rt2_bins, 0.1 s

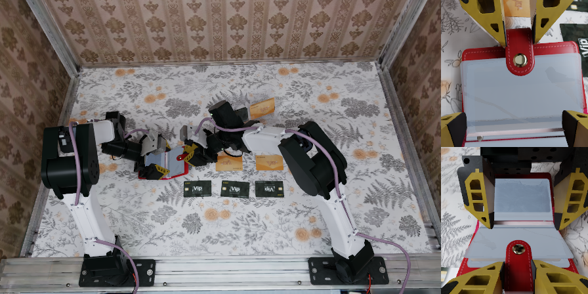R 331 126 53, -10 85 -51, 99 8 -7, 21. L 331 200 25, 1 -81 -59, -100 -4 3, 78. Camera -162 -1 947, 50 3 -86, 0 -100 -3

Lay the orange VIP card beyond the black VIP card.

0 128 128 128 128 128 128 225 128 128 128 128 128 128 49
